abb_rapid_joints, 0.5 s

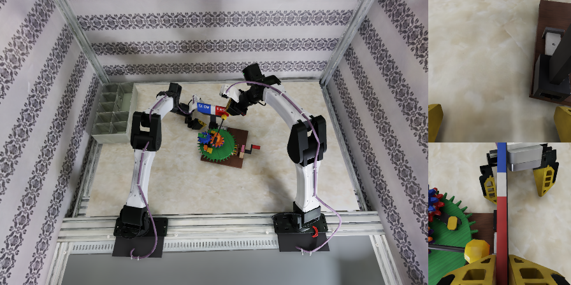R joints 22 121 111 -54 -32 -49, 438 -43 167, 16 63 -76, 97 -23 1, 8. L joints -8 152 124 -46 59 71, 505 63 26, -2 -86 -51, -100 2 0, 89. Camera -177 22 957, 50 0 -87, -2 -100 -1
T_ROB_R: MoveAbsJ [21.5,121.2,110.6,-53.5,-32.0,-48.9], vmax, fine, tool0;
T_ROB_R: g_MoveTo 7.7;
T_ROB_L: MoveAbsJ [-8.2,151.9,123.7,-45.7,58.9,71.0], vmax, fine, tool0;
T_ROB_L: g_MoveTo 89.0;

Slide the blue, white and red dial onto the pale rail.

T_ROB_R: MoveAbsJ [21.5,120.8,110.4,-54.3,-31.8,-49.0], vmax, fine, tool0;
T_ROB_R: g_MoveTo 0.0;
T_ROB_L: g_MoveTo 89.7;
